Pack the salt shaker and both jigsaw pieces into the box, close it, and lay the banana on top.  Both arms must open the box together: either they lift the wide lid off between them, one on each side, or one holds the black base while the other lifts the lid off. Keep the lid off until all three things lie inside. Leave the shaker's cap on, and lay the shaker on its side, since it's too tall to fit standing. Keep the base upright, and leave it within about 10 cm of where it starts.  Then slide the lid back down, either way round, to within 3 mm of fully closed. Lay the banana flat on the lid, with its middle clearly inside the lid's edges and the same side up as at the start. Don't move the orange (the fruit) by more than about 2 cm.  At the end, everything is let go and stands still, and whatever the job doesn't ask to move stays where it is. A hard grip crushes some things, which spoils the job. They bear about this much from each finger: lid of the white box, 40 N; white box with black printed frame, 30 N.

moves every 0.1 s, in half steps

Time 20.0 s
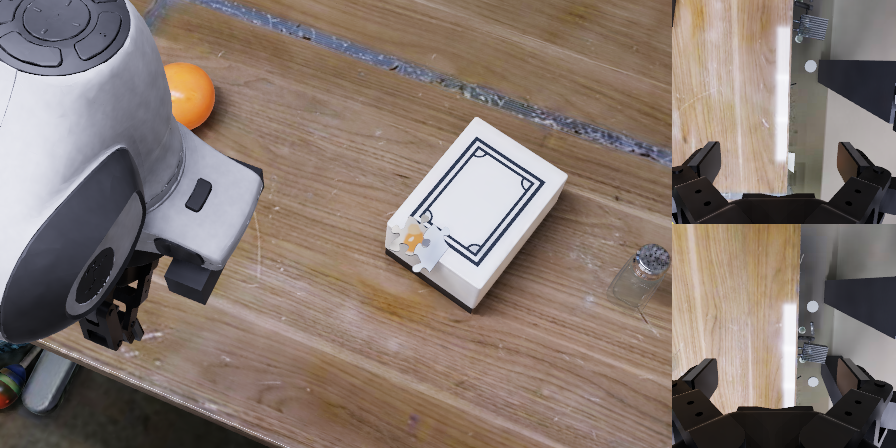C566 R583686280499600502461501408085e538604169 L469689325499600499462499408085e423604217

R487514534501504504500 L524512525499504496460
R476528568505506509500 L547524549495508493460
R460550608507510514500 L569542575494512489460
R451568630507512521500 L586558592490514489460
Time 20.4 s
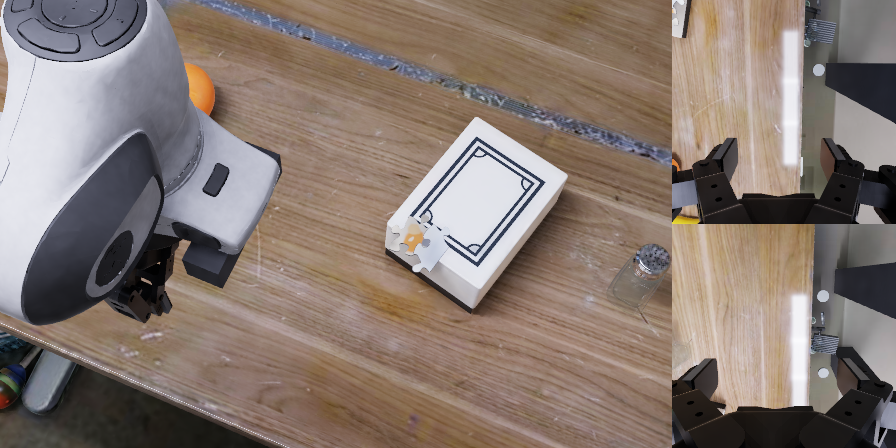C566 R580689288496600507459505409085e541602174 L474691331502600501459501409057e425601223

R447580644506514523500 L595570604487514488460
R450584652504514524500 L597574612488514490460
R451584654505514526500 L599576616488514490468
R451584655507512525500 L599576617488516490478
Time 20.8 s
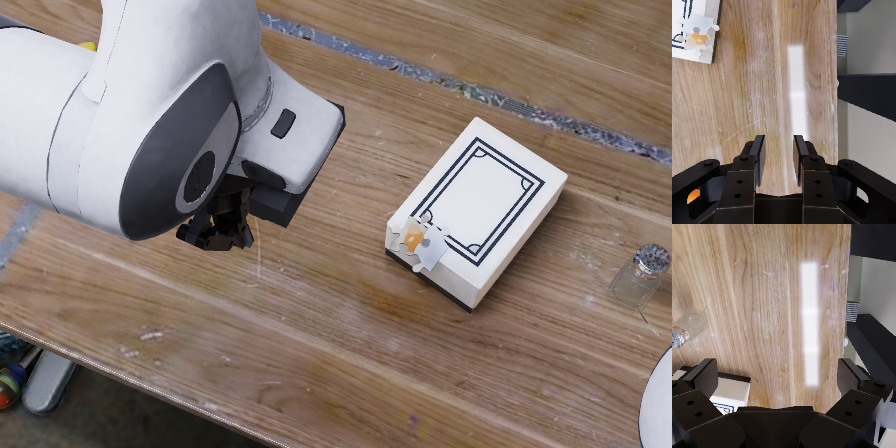C566 R572699307485598514453505412085e548597192 L486699344507600497454500411017e434596244

R452584657507512525500 L600574619490516489488
R452584657508510523500 L603574621490516489500
R455584658508508523500 L604576624491516486500
R455584658510508522500 L606578626491516486500
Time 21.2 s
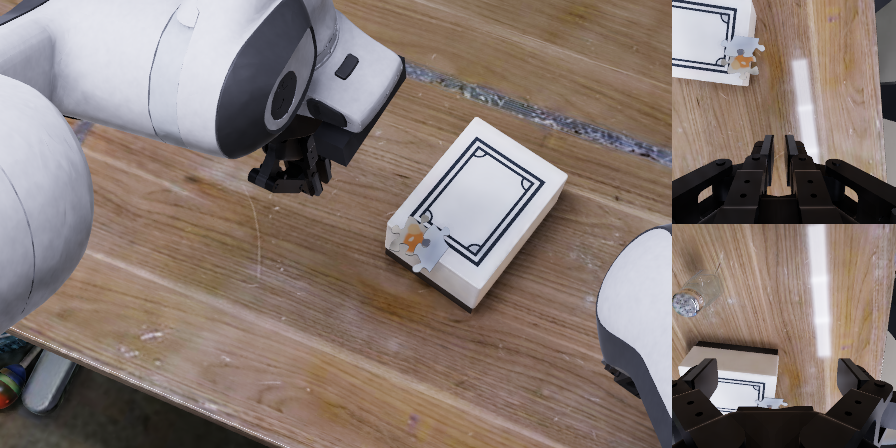C566 R565710327475595520446504416085e554596214 L500708359512599492448500415010e445597266

R455584658510508522500 L608578623489516487500
R453586661510510522500 L609578620489516487500
R453586661512510521500 L606578619489516487500
R455586660512508521500 L606576617489518487500
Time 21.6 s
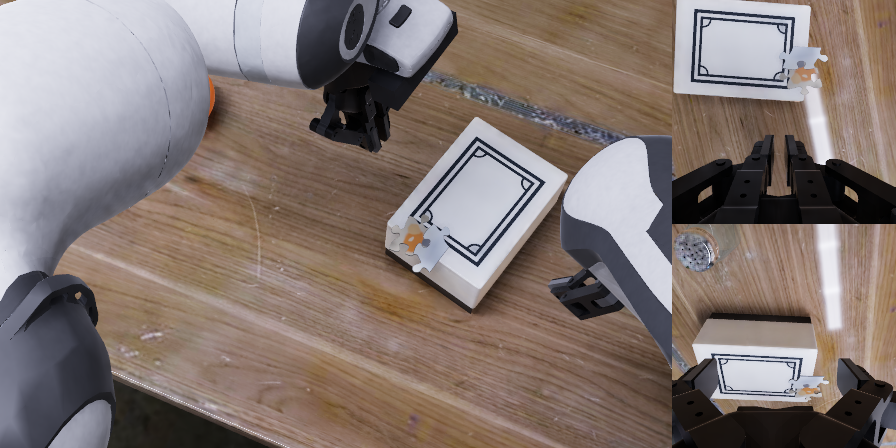C566 R558721348467590527441502419085e557602234 L514718376517598489443501418010e455605285

R466586631510506517500 L587578596490516489500
R479584603510506516500 L567580576492512490500
R491560563506504511500 L539558543494508494500
R499534532502502506500 L517534517492504496500
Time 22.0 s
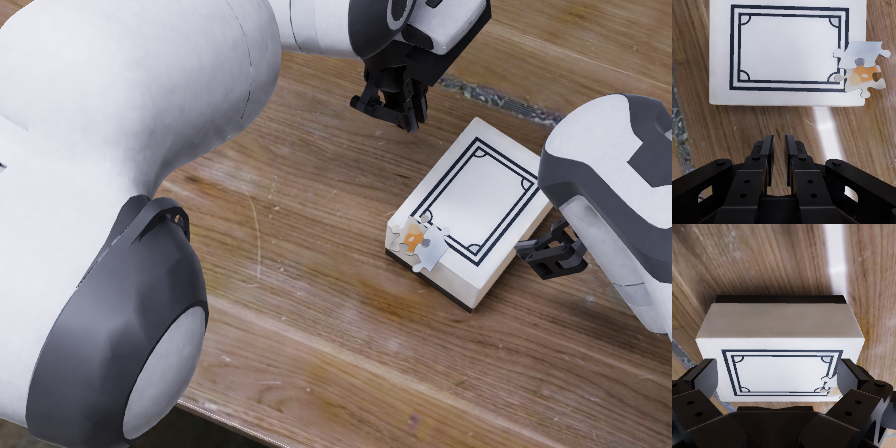C566 R554732359462587530438499422085e559609248 L522728385519597486439500421010e462615297

R502510518 L508512506495502498500
R501496515 L504498501
R500496513 L504496499
R500498511 L503498497495502498500
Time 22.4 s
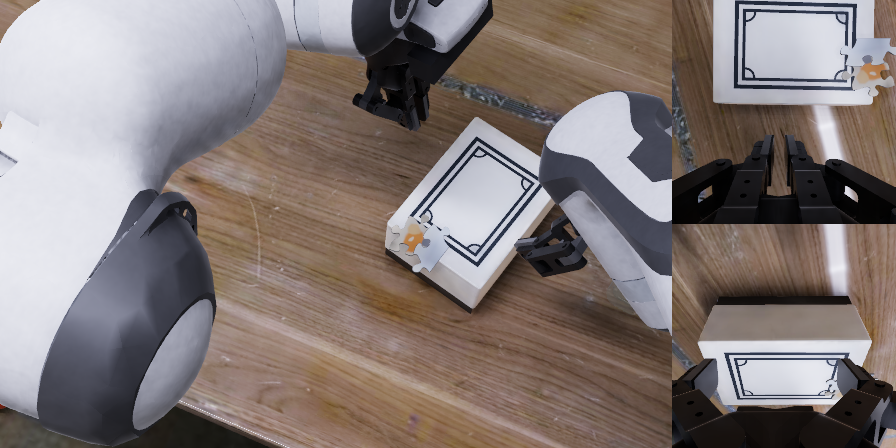C566 R555732360461587530438499422085e560610249 L523729386519597486439501421010e463616299

R499498509 L502500495495502498500
R499498509 L502502493495502498500
R499498509 L502502493495502498500
R499498509 L502502493495502498500
R499500509 L502502493495502498500
R499500509 L502502493495502498500
R498502507 L502502495
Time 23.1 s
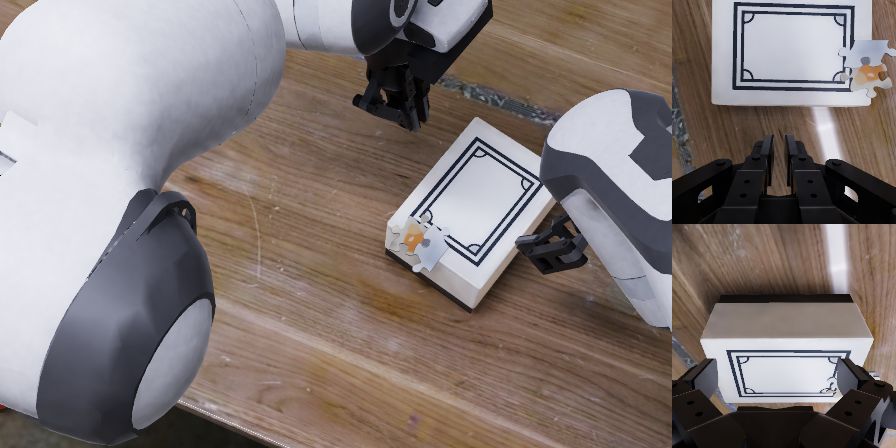C566 R555732361461587530438500422085e560610249 L523729386519597485439500421010e462616299

R498502505
R498502505
R498504505
R499504504
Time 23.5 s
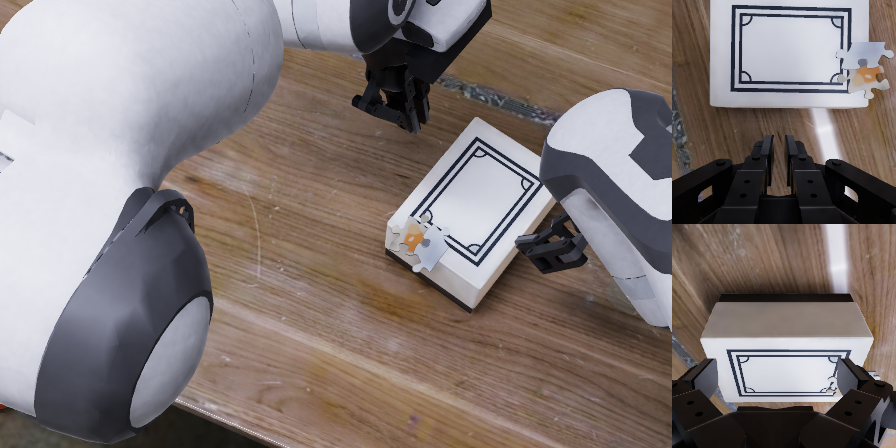C566 R555732361461587530438500422085e560610249 L523729386520597484439500421010e462616299

R499504504
R499504504
R498504505
R498504505
R499504504
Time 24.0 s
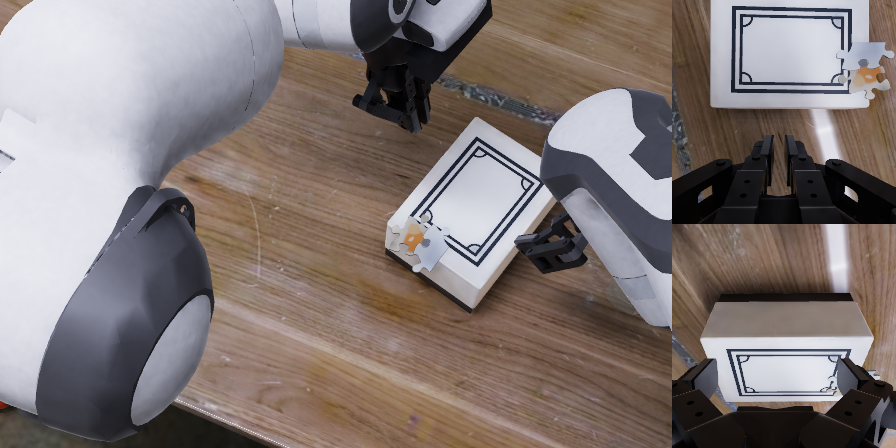C566 R555732361461587530438499422085e560610249 L523729386520597484438500421010e462616299

R499504504
R499504504
R499504504
R499504504
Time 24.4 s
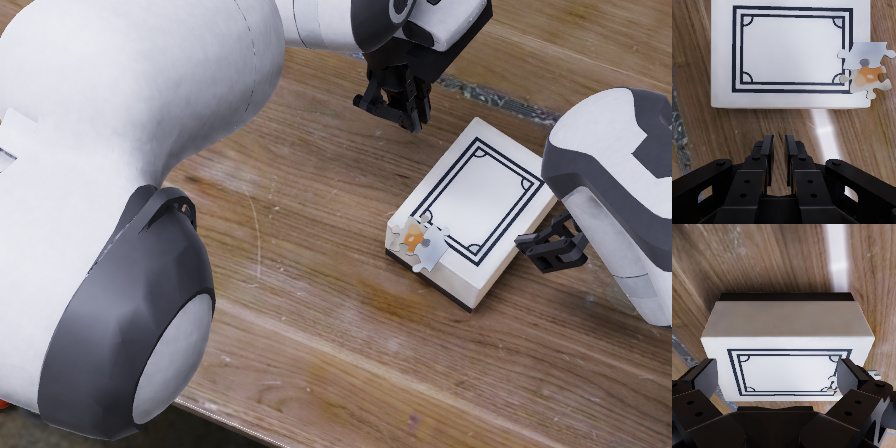C566 R555732361461587531438500422085e560610250 L523729386520597484438500421010e462616299

R499502503
hold
hold
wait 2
R502510487 L496508489
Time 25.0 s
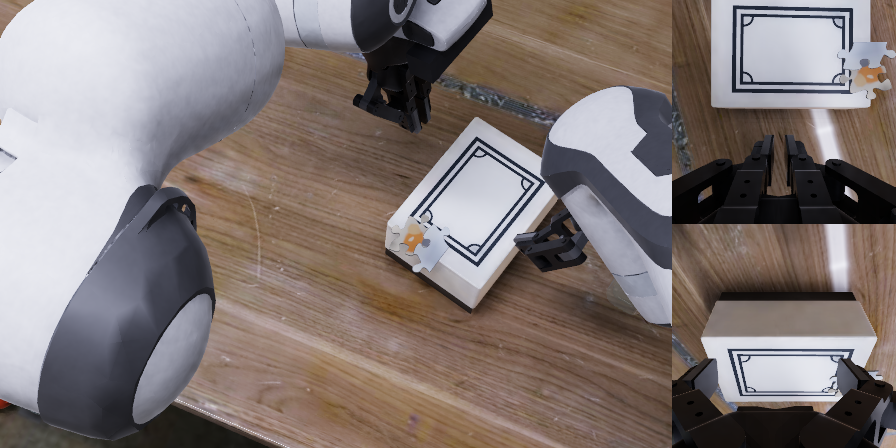C566 R554732361461587531438500422085e560610250 L523729386520597484438500421010e462616299

R502522476 L494518477
R504532469 L496528470
R505536466499498498500 L497536467
R506540468 L499540473
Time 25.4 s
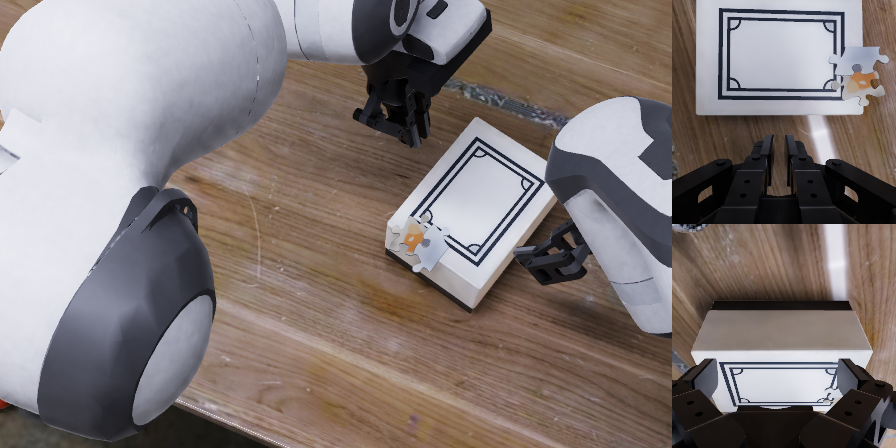C566 R555736359459586530439499421085e561611251 L523732382520596481438497422010e463617299

R506540470 L500542477506498500500
R505552483 L501556485506498500500
R503566497 L502570489506498500500
R497570503 L503576490506498500500
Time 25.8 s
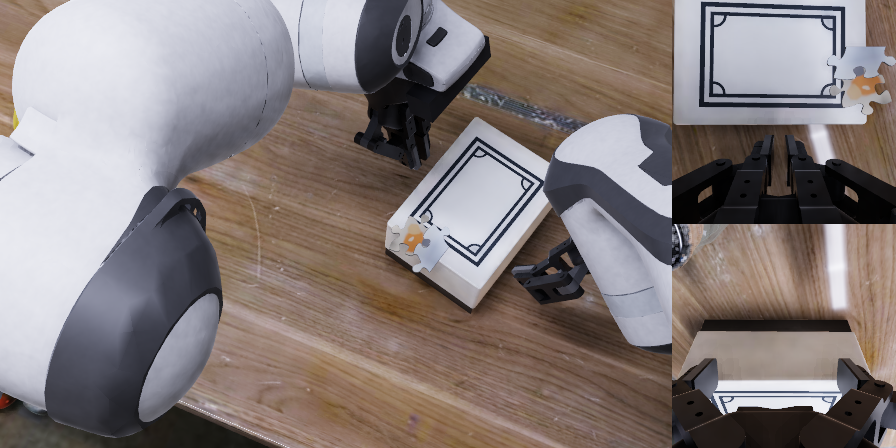C566 R555743357459586530439499421085e562613254 L524739380520596481438497421010e464618300

R494570508 L507576491507498502500
R486550515501502497500 L511554490507498502500
R482528521501504497500 L517530488507496502500
R476508523 L524510483506496500500
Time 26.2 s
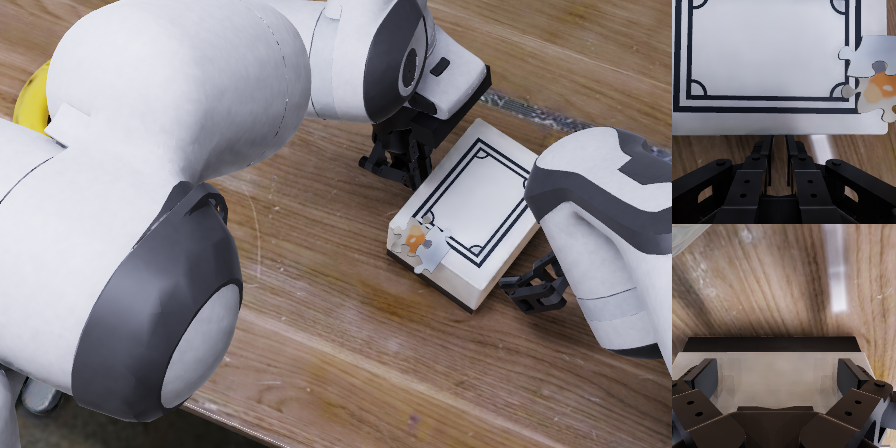C566 R553751358460587530439499421085e563618258 L525747378519596481438497421010e465621303

R471494525502502499500 L530500477504496499500
R464488525 L535498468
R455486529501500504500 L543498461501496497500
R455488529 L543498459
R454488527 L543500459
R454488527 L543500459
R454488527 L542500457
R454488525 L542500457
R454488525 L542500457
R454488525 L542500457
R454488525 L542500457
R463466509499500503500 L532476459500498500500
R472444493496498501500 L521452463
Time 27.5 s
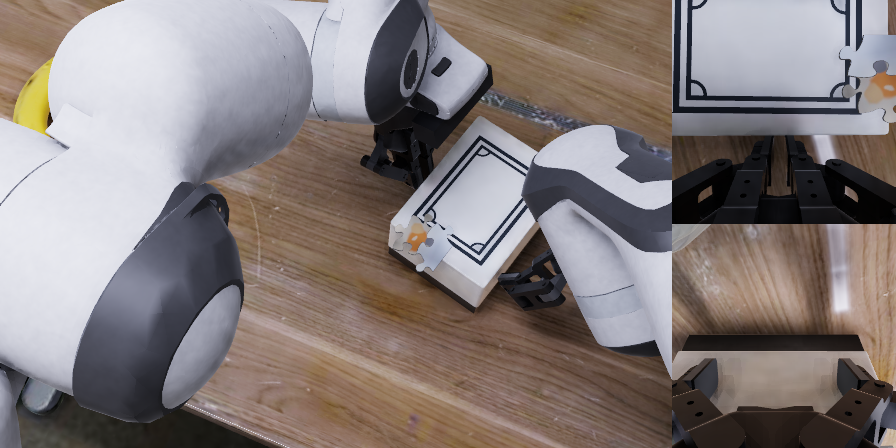C566 R553751359460587531438500421085e563618258 L525747379520596482438498421010e465620303

R472426493 L519434464499498503500
R471414491 L518422462
R470410487 L516418462
R467412486 L514420463
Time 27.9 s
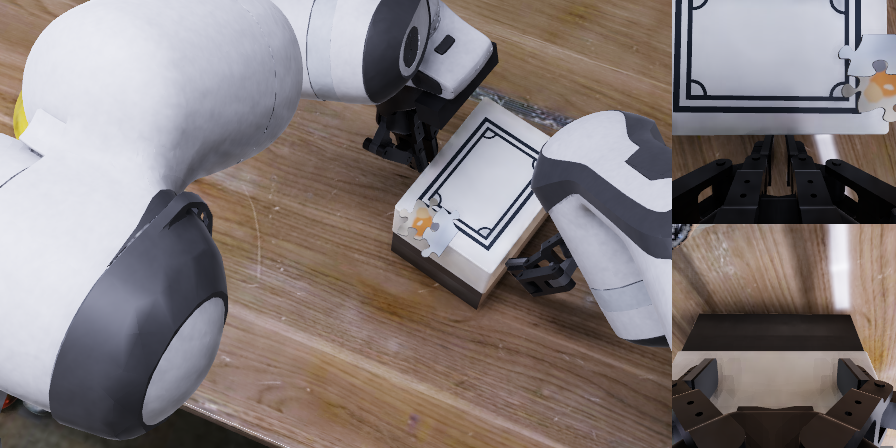C566 R554742360460586531439500421085e562614254 L526738380521596483439499421010e464617300

R467416484 L516424467
R466418482494502500500 L517426471498500505500
R466438482494502500500 L517448471498500507500
R466458482494500500500 L516466469498498507500
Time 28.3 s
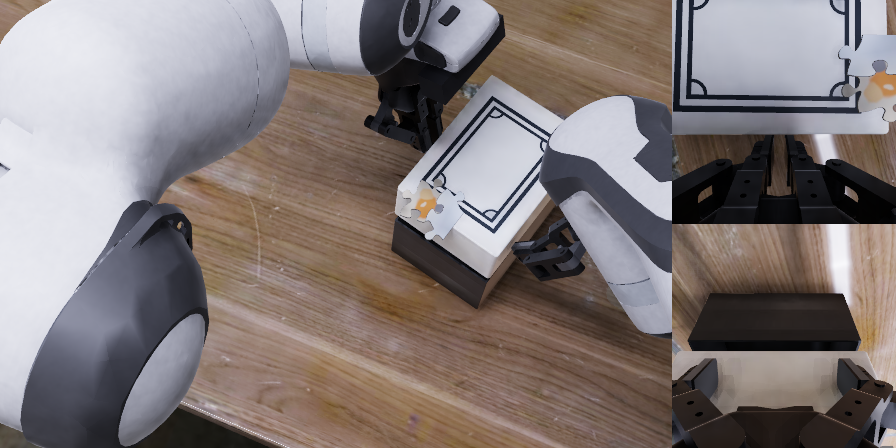C566 R554734360460586532438501421085e561610250 L526729380521596483438499421010e462614297

R466474482494500500500 L516484467498498507500
R466484482494498500500 L516494467498498505500
R467486484494498500500 L516496469498498505500
R467486484494498500500 L516496469498498505500
R467486484494498500500 L516496469498498505500
R467486484494498500500 L516496469499498504500
R449484463 L497498444
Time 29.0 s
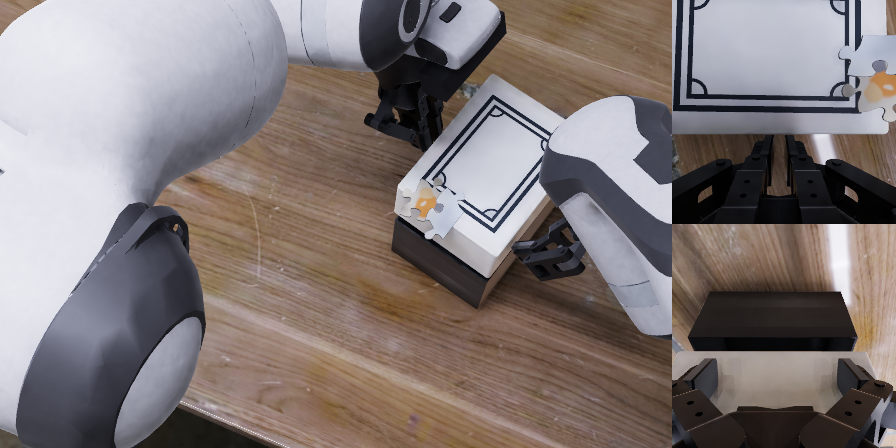C566 R554732359460586532438501421085e560609248 L526728379521596482438499421010e462613296

R432484441497498499500 L479500416501500502500
R411482411 L455498386
R397478390 L440494367
R390474378 L433488354
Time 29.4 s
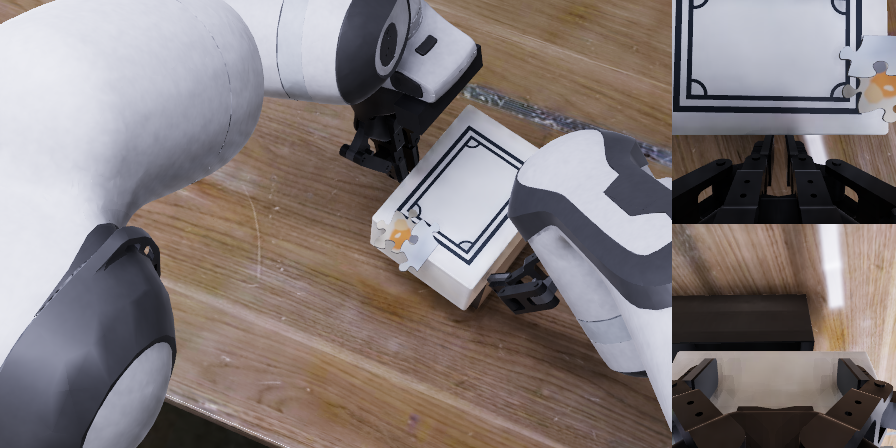C566 R548734352460587530438499421085e558607245 L520729372519596481438496421010e459610292

R392472371499496498500 L430486347503500497500
R395472368 L434486345
R400472368 L434488345
R404484373 L437500353505500496500
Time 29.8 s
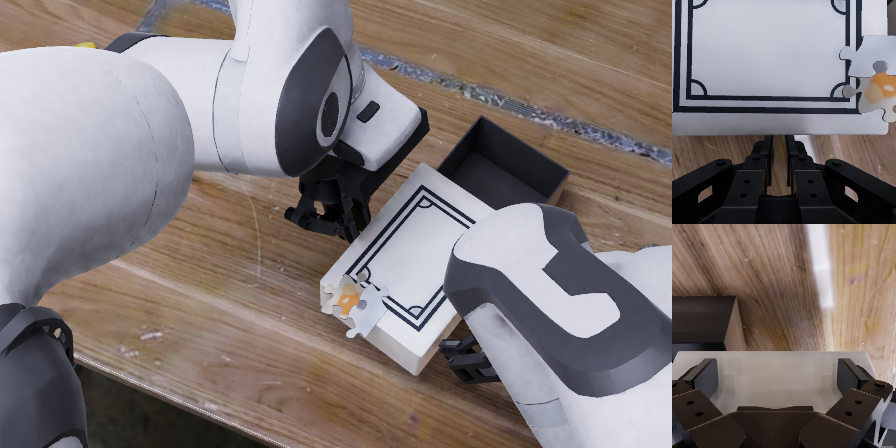C566 R535733335460587529438498421085e553601234 L508729355518596479438495422010e452602280

R408496378 L441512358
R424532419 L462548388503500497500
R440566458500496500500 L485580416
R459588487 L504602446
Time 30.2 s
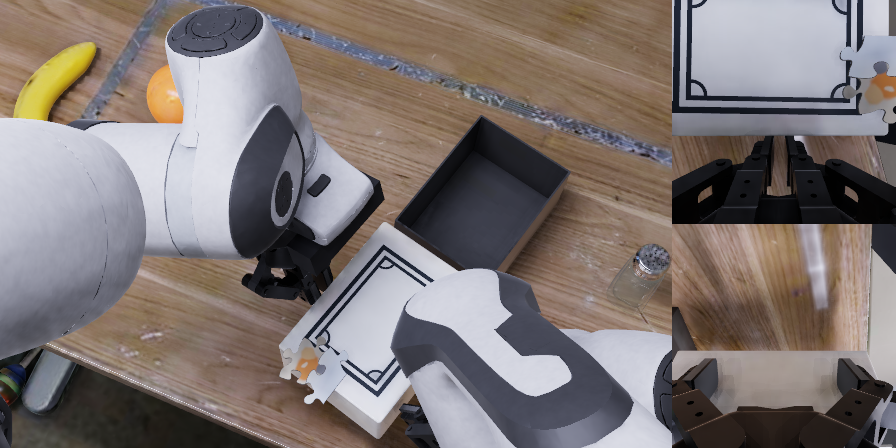C566 R526738321461587530438499421085e549600230 L498735341520596479438496421010e448599272

R472604504 L519612464
R475596513 L525600476
R475580520 L526584484
R476560523 L526562489
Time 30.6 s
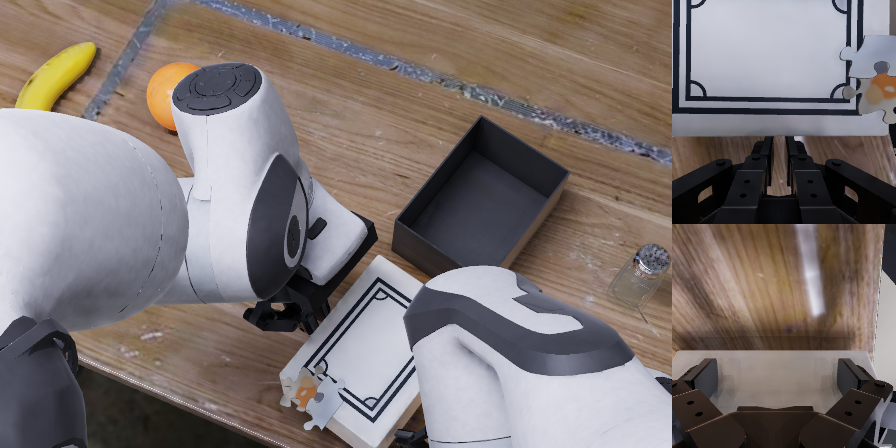C566 R526752319460587528439498421085e550605241 L498749339520596480439496421010e453602280

R477542525 L529546492
R490526519502500499500 L521526499
R501518508 L513514506504500499500
R501508508 L511508502
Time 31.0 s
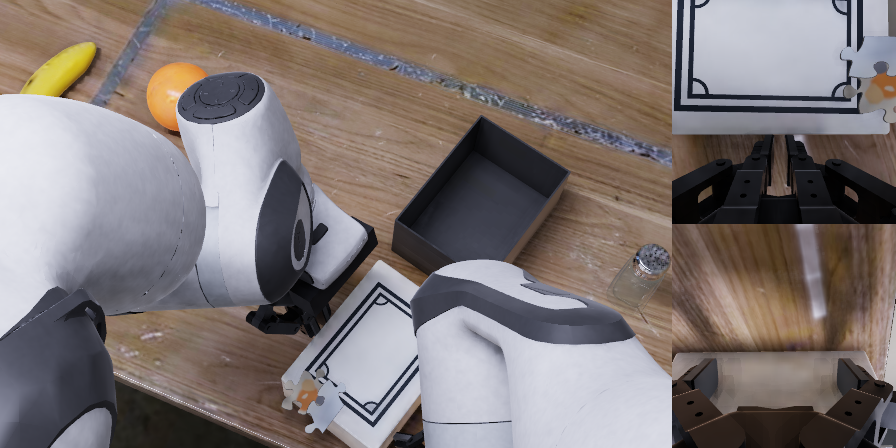C566 R526756319461588528438498421085e551608247 L498753340520596480439496421010e454604283

R498504507 L511506500
R498502505 L508508499
R498502505 L508508497
R498502505 L508508497
R498502505 L508506497
R498502505 L508508497
R498502505 L508506497
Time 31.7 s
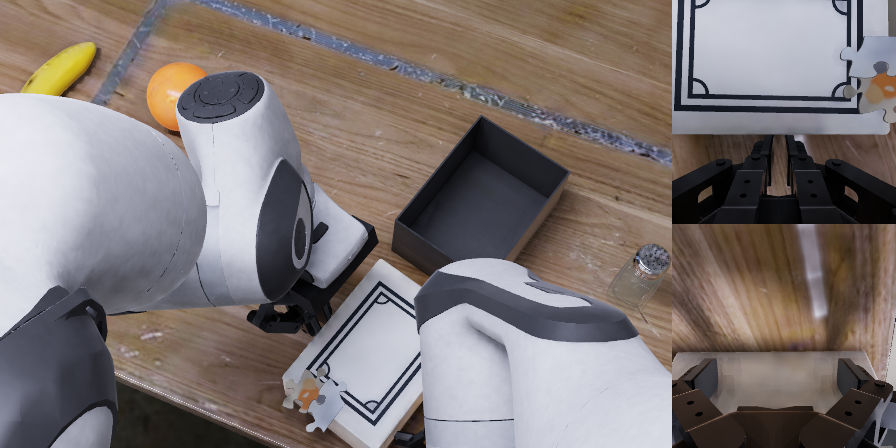C566 R526756320461587529438498421085e551608247 L498753340520596480439496421010e455604284

R498502505 L508508497
R497502503 L508508497
R497502503 L508508497
R494502502 L507508495
R494502502 L507508495
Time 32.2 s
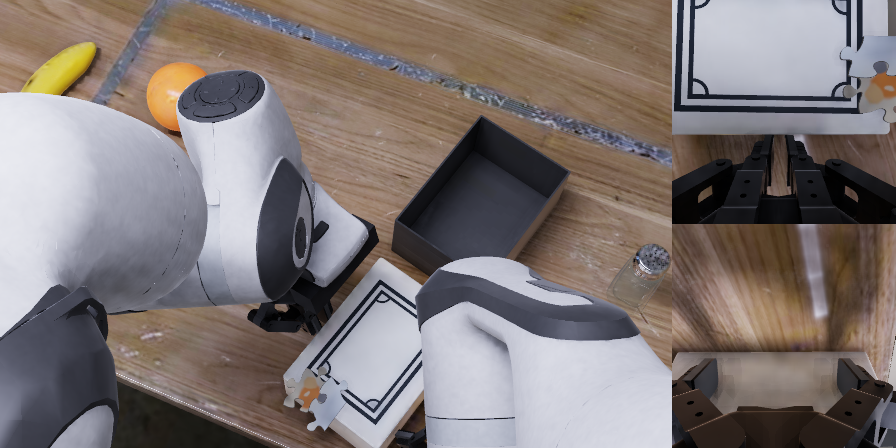C566 R526757320461587529439499421085e551608247 L498753340520596480439496421010e455604284

R512500485499500498493 L492506507505500502540
R528496466497500499493 L474506518505500502540
R531472463494496496500 L469470515496488501536
R531448461490492495500 L465436510485476499527
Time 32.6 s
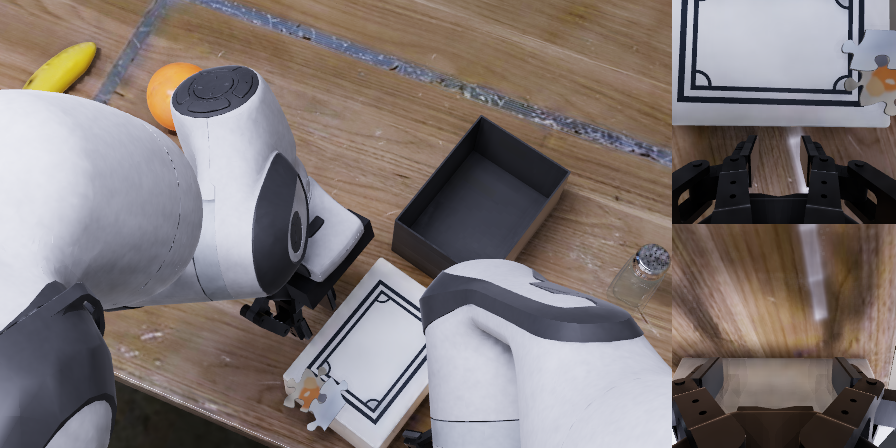C566 R528756319462588527440499420078e551607246 L497752341521595479441495420037e454604283

R530432466487488494500 L465416498473464495518
R529424468485486493500 L467404486464454494508
R529428479484482491500 L470412475459448491500
R529436487481480490500 L473426465457446492500
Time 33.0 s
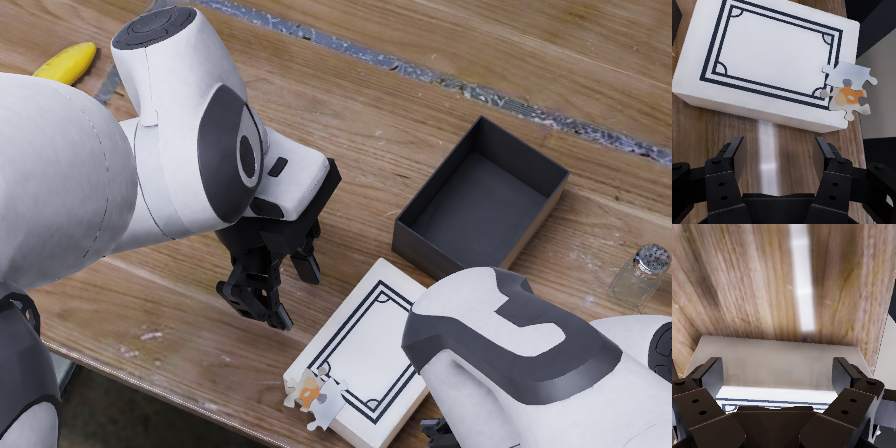C566 R531748321463591519449497414078e551604239 L493740341531589466457482411050e448601280

R536448494478478487500 L475442460455446493500
R542456500477474483500 L476454457453446493500
R552462513473468478500 L474462452453446493500
R560464525470462475500 L473466448453446493500
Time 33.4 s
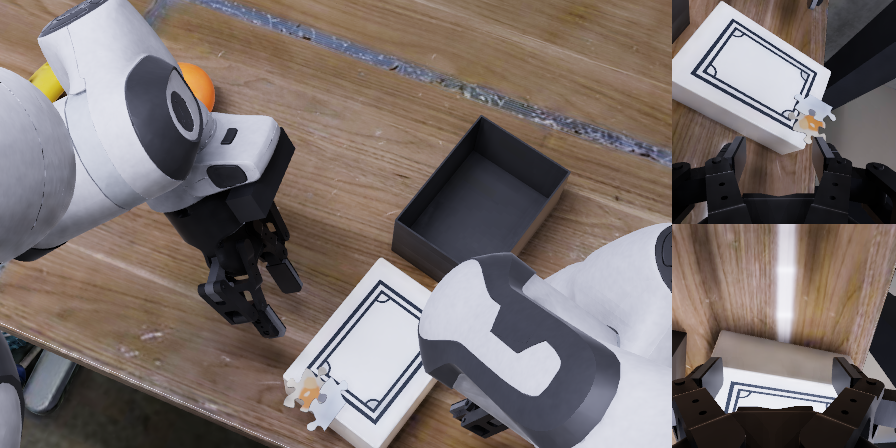C566 R537741323468595504466492406078e553602236 L490733336546577456479462410050e445601279

R565466534470460464500 L474476450450446492500
R569470543471462455500 L474484450450446492500
R565480545476466445500 L474492450449446493500
R559486545482470438500 L474500452447446495500
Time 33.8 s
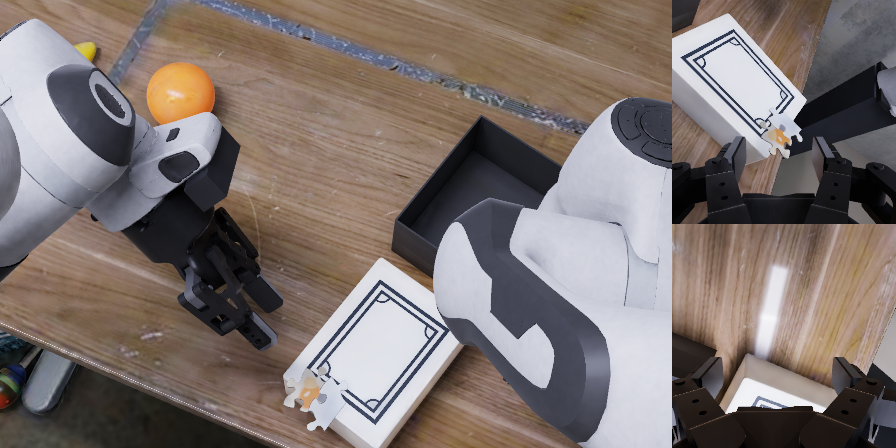C566 R547735330490599488486487402078e553604240 L488729331563562454498442419050e442601280

R555490540489474434500 L477508453447446494500
R554492538496478429500 L477512453447446494500
R555492536502482427500 L477518453447448494500
R554492534505484426500 L477520453445448494500
